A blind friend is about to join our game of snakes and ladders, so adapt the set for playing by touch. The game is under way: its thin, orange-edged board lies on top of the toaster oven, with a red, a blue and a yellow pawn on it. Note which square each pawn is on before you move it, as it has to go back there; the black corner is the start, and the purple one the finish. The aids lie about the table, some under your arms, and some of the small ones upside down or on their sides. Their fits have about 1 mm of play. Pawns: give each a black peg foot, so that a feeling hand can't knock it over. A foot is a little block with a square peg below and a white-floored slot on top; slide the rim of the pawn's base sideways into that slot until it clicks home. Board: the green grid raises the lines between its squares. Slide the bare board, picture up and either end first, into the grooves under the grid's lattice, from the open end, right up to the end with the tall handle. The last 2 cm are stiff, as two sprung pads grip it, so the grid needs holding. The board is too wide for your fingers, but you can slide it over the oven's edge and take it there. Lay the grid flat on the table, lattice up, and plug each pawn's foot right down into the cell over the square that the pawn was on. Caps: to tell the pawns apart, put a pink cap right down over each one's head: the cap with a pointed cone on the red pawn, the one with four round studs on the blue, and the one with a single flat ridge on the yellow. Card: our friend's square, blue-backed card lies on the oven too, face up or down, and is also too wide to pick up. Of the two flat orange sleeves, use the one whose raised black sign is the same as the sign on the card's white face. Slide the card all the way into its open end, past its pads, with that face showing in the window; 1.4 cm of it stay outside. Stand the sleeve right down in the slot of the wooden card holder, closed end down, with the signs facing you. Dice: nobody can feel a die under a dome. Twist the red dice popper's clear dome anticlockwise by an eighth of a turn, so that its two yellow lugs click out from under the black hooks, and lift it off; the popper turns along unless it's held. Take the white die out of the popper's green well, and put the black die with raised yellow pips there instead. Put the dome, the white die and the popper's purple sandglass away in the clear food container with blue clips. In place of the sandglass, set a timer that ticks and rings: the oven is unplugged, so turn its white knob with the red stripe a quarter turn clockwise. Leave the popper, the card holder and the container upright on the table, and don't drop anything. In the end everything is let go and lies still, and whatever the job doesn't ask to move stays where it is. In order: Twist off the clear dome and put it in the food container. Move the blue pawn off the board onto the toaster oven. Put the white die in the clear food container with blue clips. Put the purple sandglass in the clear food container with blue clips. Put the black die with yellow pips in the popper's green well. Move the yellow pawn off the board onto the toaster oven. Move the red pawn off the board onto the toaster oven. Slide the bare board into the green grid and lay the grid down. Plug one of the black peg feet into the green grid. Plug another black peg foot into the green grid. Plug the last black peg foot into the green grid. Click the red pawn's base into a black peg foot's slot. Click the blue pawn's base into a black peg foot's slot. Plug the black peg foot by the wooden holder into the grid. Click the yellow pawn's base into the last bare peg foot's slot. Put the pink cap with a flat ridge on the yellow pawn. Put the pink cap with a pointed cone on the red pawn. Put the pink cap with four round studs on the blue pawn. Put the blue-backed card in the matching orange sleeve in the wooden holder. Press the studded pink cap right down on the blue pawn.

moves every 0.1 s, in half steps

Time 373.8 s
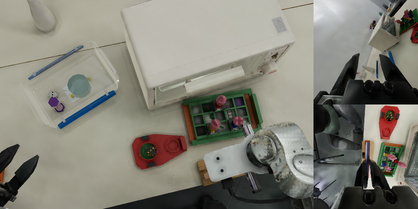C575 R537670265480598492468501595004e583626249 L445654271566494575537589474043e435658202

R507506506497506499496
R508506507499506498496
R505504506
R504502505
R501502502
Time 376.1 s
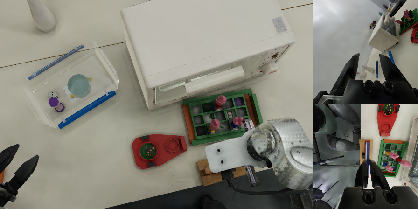C575 R539675268479597492473503596004e583628249 L445654271566494575537589474043e435658202

R499510498
R499512498
R499516498
R499516498
R497514499
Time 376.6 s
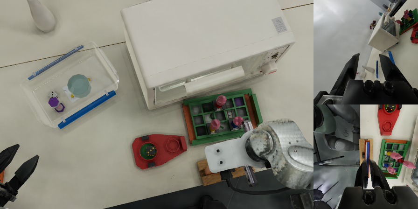C575 R539678268479597492474503596004e583629250 L445654271566494575537589474043e435658202

R497512499
R497512499
R500500500
hold
R500498500
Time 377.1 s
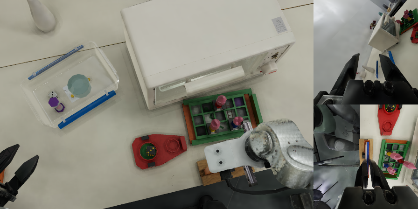C575 R539678268479597492473503596004e583629250 L445654271566494575537589474043e435658202

hold
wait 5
R499500498500500500520
R499500498500500500520
R499500498500500500515
hold
